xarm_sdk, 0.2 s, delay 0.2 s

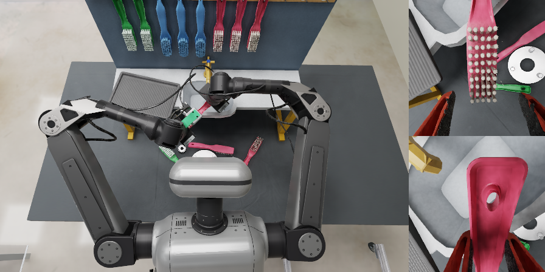R 490 -15 351, 36 8 -93, -64 -70 -31, 26. L 373 85 368, 50 -11 -86, -67 -68 -30, 56. Camera -17 24 1172, 41 -2 -91, -2 -100 1
right.set_servo_cartesian([489.8, -15.0, 351.3, -161.7, -11.5, -46.0])
right.set_gripper_position(228)
left.set_servo_cartesian([373.1, 84.9, 367.8, -160.5, -24.0, -52.9])
left.set_gripper_position(493)

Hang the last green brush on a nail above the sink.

right.set_servo_cartesian([532.2, -72.4, 408.2, -156.3, -30.8, -43.4])
right.set_gripper_position(0)
left.set_servo_cartesian([362.2, 96.2, 318.1, -165.7, -15.8, -72.0])
left.set_gripper_position(438)
